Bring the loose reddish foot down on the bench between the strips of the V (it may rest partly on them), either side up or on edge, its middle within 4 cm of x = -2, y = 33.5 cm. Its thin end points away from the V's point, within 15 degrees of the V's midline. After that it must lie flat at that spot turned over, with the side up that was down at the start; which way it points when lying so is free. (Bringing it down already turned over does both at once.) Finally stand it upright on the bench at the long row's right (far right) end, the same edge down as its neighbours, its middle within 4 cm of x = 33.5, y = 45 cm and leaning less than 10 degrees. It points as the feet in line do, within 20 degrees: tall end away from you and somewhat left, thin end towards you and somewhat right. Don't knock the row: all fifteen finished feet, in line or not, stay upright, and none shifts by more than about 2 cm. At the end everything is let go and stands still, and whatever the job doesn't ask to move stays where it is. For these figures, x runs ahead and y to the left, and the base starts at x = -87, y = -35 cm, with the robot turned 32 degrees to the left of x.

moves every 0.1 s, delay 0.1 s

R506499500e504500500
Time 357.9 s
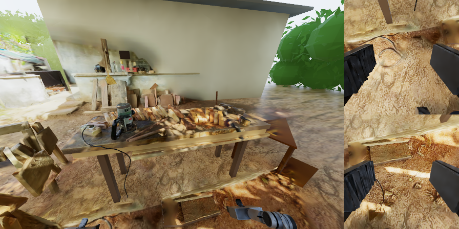C525 R596706348500586552600498503072e604632238 L380712328497585552600501503072e383629219 E500523

R523496500500501499500e515498499
R546489500502503498500e530496496
R566480500503504497500e544491492
R579470499503504496500e555485491
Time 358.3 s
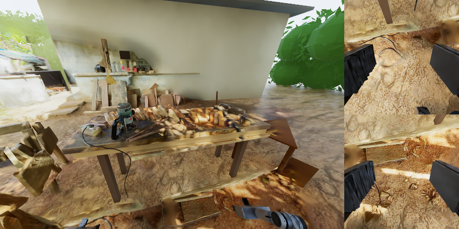C525 R609702348502584554600497501072e612630237 L380712328497585552600501503072e383629219 E500523

R584458501505503495500e564477490
R582446502505500495500e570467490
R572435504505497495500e572457492
R555427506505494494500e570447496
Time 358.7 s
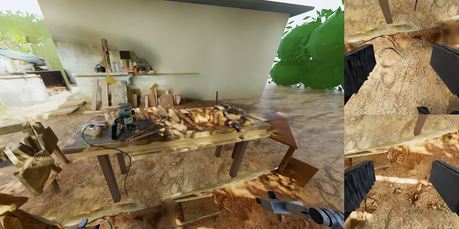C525 R648683347509579561600491497072e643619230 L382716326498585552600501502072e384633217 E500523

R534425507503490495500e565438501
R513428507500487496500e558432508
R492435505498485497500e548429514
R474446502496483498500e538430520
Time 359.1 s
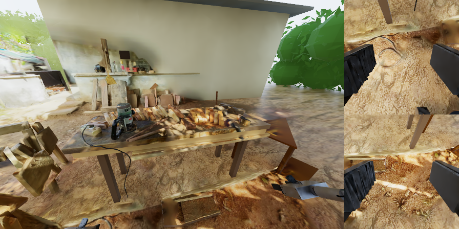C525 R652648353501577564598487515072e665589236 L380712328497585552600501503072e383629219 E500523

R463459497493483499500e528433524
R457471492492484499500e519440527
R456481488491485500500e511449527
R461489486491487500500e505460525
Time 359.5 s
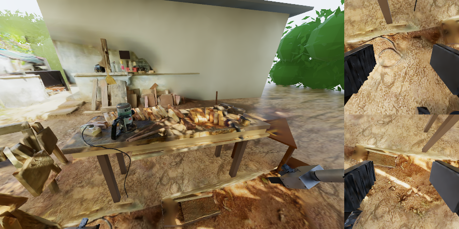C525 R633635349486584553592491539072e675565246 L380712328497585552600501503072e383629219 E500523

R471494489493491500500e502472519
R484497493496495500500e500484511
R495499498e500494504
hold
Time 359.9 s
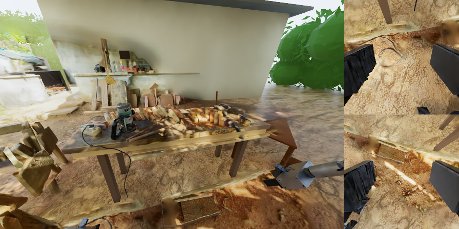C525 R625633346482587546588493547072e676556252 L380712328497585552600501503072e383629219 E500523

hold
R501499501
R502499501
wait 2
R501498502e500499501
R504493506501500498500e500496504
R508487513503500495500e499491508
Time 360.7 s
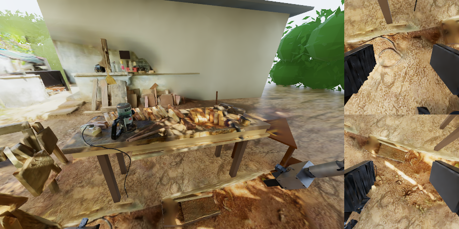C525 R626632347483587546588492547072e676554253 L380712328497585552600501503072e383629219 E500523

R510480519504500494500e499486512
R510474524504499493500e497483517
R509468529504499491500e496480522
R506462534506499490500e494478526
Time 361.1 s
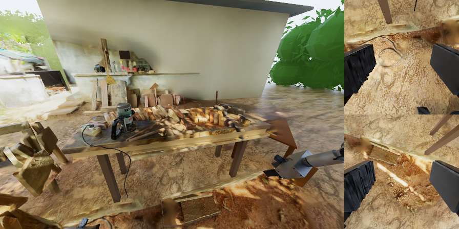C525 R630621357492585552586480547072e675548259 L380712328497585552600501503072e383629219 E500523

R499458538507499490500e491478529
R492456540507498491500e488478533
R482453543508497492500e485479536
R473456542507497493500e481482540
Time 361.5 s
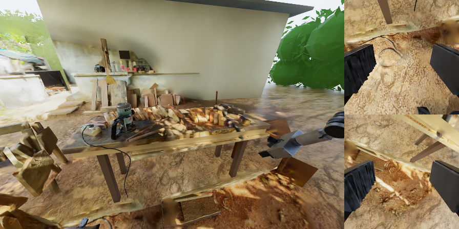C525 R626601374501579561581463546072e669539273 L380712328497585552600501503072e383629219 E500523

R462457541508496494500e477485543
R452459539508496496500e474490543
R444464536507496499500e470495545
R437471531506496501500e467501544
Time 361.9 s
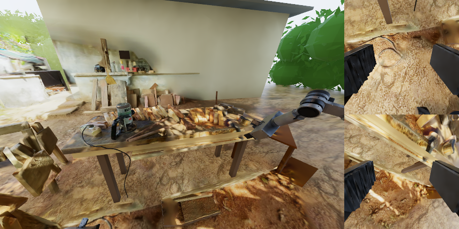C525 R607584391502571570576453545072e658535291 L380712328497585552600501503072e383629219 E500523

R433476526504496503500e465506543
R431482521503496506500e463512540
R432488515502497508500e463517536
R434494510500498509500e462521533
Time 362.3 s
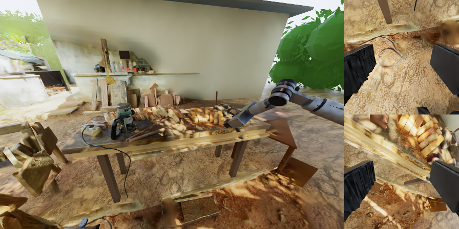C525 R582575399494567574577456546072e645537306 L380712328497585552600501503072e383629219 E500523

R438498507499499511500e463525529
R444502504497500512500e464527524
R451506501495501512500e466528520
R458509499494502512500e468529516
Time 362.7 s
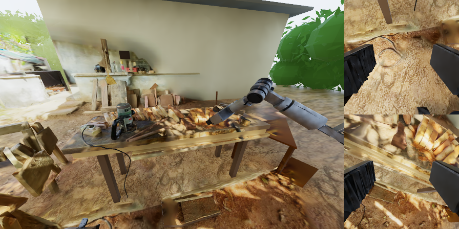C525 R554574401482568571584473547072e628549318 L380712328497585552600501503072e383629219 E500523

R464511498494503512500e471529512
R470512497494503511500e475527508
R477513497494503510500e478524505
R483512497494503508500e482521503
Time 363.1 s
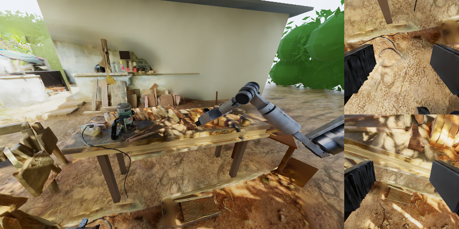C525 R541578400473570566589491545072e617560322 L380712328497585552600501503072e383629219 E500523

R487511498494502506500e485517502
R491508499496502505500e489512501
R496504499498502503500e495507500
R499502499e498503500
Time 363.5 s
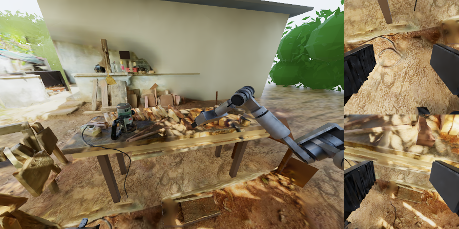C525 R537582400471572563591500543072e612565322 L380712328497585552600501503072e383629219 E500523

hold
hold
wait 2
L504499503500500499500e500501502
L518494513501500496500e502503509
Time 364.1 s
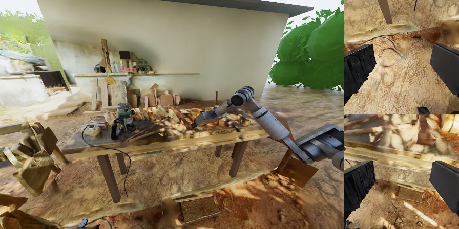C525 R537582399471572563591500542072e612566322 L381712328498586552600501503072e383630221 E500523

L537487527502500491500e504505519
L556479540503501487500e505507530
L572469549504502484500e508507540
L586457553503503482500e510505548
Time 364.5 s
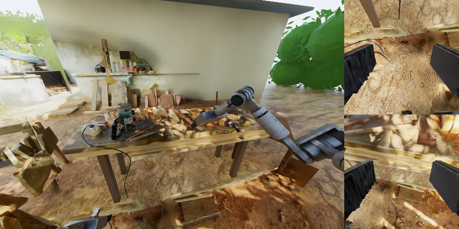C525 R537582399471572563591500542072e612566322 L399706340511584554599486502072e385631230 E500523

L597445554502505481500e512502556
L605433551502508480500e515498562
L609422542501510480500e517492566
L608413531500511482500e518484569
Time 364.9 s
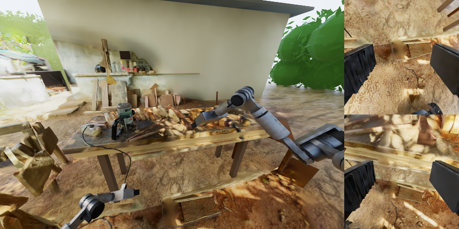C525 R539586397471572563591500541072e613570319 L448682361543574552589454492072e392634255 E500523

L603407519499513485500e519476571
L595404506498515488500e520468572
L584405494497515492500e521459569
L571410484496515496500e520452565
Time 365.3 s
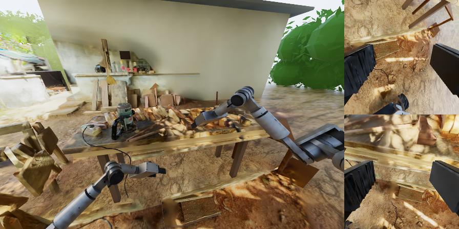C525 R539586397471572563591500541072e613570319 L485648364563566540577439479072e398624280 E500523

L557417476497514501500e519445559
L542425472498512505500e517440552
L527435471498510507500e514436544
L514443473498507510500e511435537
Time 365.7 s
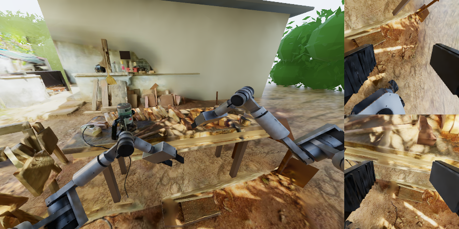C525 R539586397471572563591500541072e613570319 L508612351567572520574440468072e406598306 E500523

L503451476499504512500e509434529
L495456479500502512500e506436522
L488462483500499512500e504440515
L485467487501497512500e503445510
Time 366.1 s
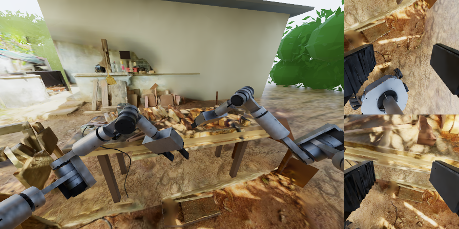C525 R537582399471572563591500542072e612566322 L506593345555582516582452468072e407571318 E500523

L483472490501497511500e501451505
L483476493501497509500e499459502
L485480495501496507500e498468501
L488486497501497505500e499477500
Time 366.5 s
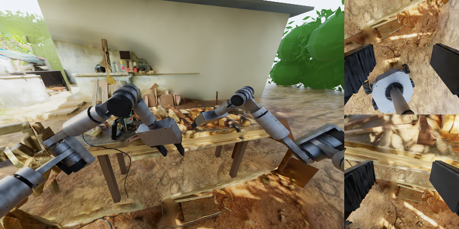C525 R537582399471572563591500542072e612566322 L499582340541589519589465472072e408552320 E500523

L493492499501498503500e499487500
L498497500e499495500
L500499500
hold
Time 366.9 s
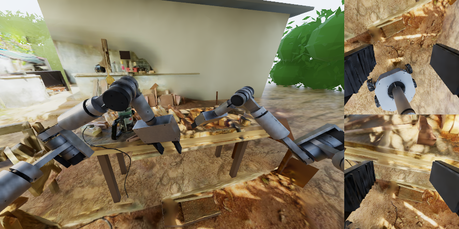C525 R537582399471572563591500542072e612566323 L496579340537591521591469474072e408547320 E500523

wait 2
B505500501
B510500502
B515501502
B518501502
B519501503
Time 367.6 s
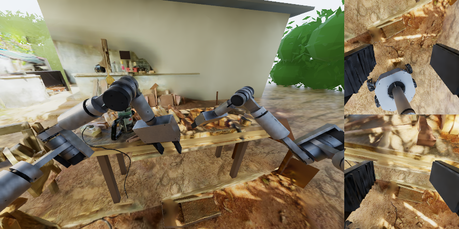C525 R539586397471572563591500542072e613570320 L498583338537591521591469473072e410550319 E500523

B519501503
B519502503
B519502503
B519502503
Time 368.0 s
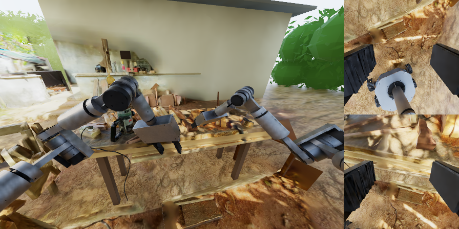C525 R541585398470572562590500543072e617569322 L501583337536591521592469475072e413550316 E500523

B519502503
B519502503
B519502503
B519502503
